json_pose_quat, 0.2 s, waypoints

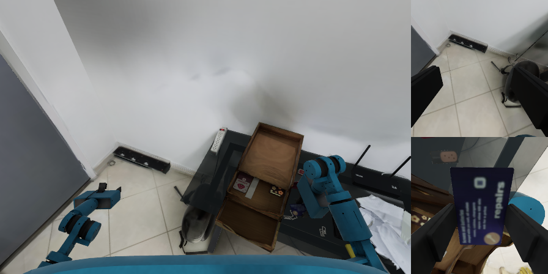R 429 -403 157, 0 0 -100, -100 -4 0, 51. L 534 433 132, 76 4 -65, 3 -100 -2, 72. Base. Camera 61 -1 935, 71 0 -70, -1 -100 0
{"right": {"position": [0.429, -0.403, 0.157], "rotation": [0.001, 0.721, -0.693, 0.002], "gripper": 0.051}, "left": {"position": [0.534, 0.433, 0.132], "rotation": [0.015, -0.909, -0.010, -0.415], "gripper": 0.072}, "base": [0.000, 0.000, 0.000]}

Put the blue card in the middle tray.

{"right": {"position": [0.444, -0.382, 0.155], "rotation": [-0.005, 0.692, -0.722, 0.002], "gripper": 0.049}, "left": {"rotation": [0.015, -0.909, -0.010, -0.416]}}
